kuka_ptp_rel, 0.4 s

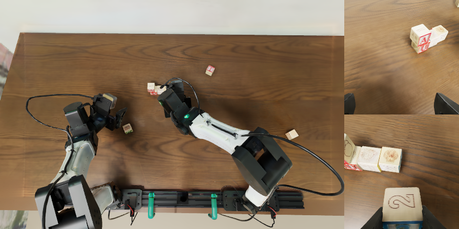R joints 45 108 66 -9 23 27, 377 30 86, 68 12 -72, 17 -98 0, 30. L joints 18 77 28 6 41 28, 335 252 115, 75 -43 -51, -48 -88 2, 69. Camera 27 37 896, 33 1 -94, 1 -100 0

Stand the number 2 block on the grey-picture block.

R: PTP_REL {A1 4.91, A2 6.01, A3 -3.53, A4 19.28, A5 12.10, A6 -0.50}
R: GRIP(0.0)
L: GRIP(70.2)
